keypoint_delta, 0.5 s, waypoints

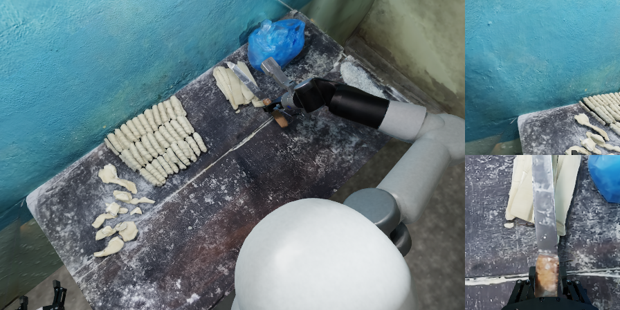R 137 924 556, -30 86 42, 80 -1 60, 33. L -453 772 -50, -43 28 86, 89 0 45, 69. Camera 1021, 0 93 37, 100 0 0

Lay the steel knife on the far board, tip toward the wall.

R352505457538511500485512460
